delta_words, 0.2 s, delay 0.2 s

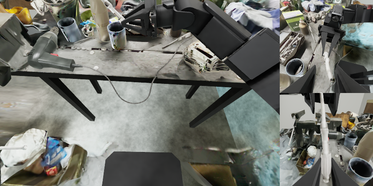R -43 216 371, -99 15 1, 1 -1 100, 17. L -115 139 366, 83 55 10, 19 -12 -97, 37. Base. Camera 394, 0 87 50, 100 0 0

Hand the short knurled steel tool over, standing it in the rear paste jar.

R right 1 down 1 away 1 tipaway 0 close 17 L right 6 up 1 tipaway 1 cw 1 close 37 B500500500
